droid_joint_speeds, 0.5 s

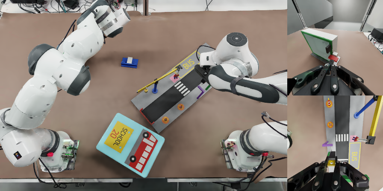R joints 4 -23 29 -155 11 137 -104, 334 -323 192, 5 -5 -100, 78 63 1, 24. L joints -52 52 31 -79 20 93 -131, 592 396 144, -13 82 -56, 99 16 0, 0. Camera -80 21 1045, 34 1 -94, 0 -100 -1

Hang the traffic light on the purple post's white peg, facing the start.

[-0.06, 0.21, 0.07, -0.05, -0.11, 0.25, 0.09, 1.00, 0.00, 0.00, 0.00, 0.00, 0.00, 0.00, 0.00, 1.00]
